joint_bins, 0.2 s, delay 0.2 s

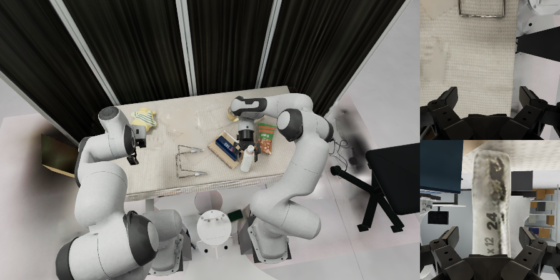R joints -31 51 35 -104 -6 71 -22, 329 -198 101, -97 12 -23, -12 -99 -1, 83. L joints 6 -31 7 -156 5 124 51, 350 330 257, 0 0 -100, -100 -6 0, 85. Camera -160 20 1255, 48 -3 -88, -10 -100 -2

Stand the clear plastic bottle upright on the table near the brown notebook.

130 131 128 137 128 123 128 255 128 128 128 128 128 128 128 255
